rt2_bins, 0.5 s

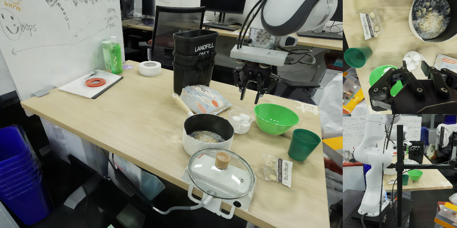R 549 -57 158, -3 0 -100, 95 30 -3, 42. Camera 255 516 465, 65 -53 -54, -62 -79 4

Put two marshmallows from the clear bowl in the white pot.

0 137 118 114 129 126 103 131
